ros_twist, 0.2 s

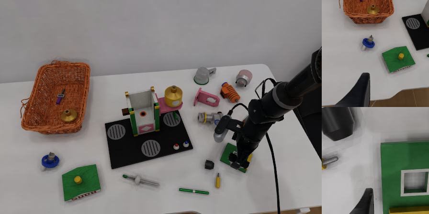R 296 -283 40, -1 0 -100, 81 -58 -1, 89. L 91 283 357, 77 -10 -63, -10 -99 2, 100. Camera 8 -5 695, 60 -7 -80, -11 -99 0

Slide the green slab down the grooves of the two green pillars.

right_twist: {linear: {x: 0.000, y: 0.000, z: -0.031}, angular: {x: 0.00, y: 0.00, z: 0.00}}
right_gripper: {position: 0.088}
left_twist: {linear: {x: 0.000, y: 0.000, z: 0.000}, angular: {x: 0.00, y: 0.00, z: 0.00}}
left_gripper: {position: 0.100}
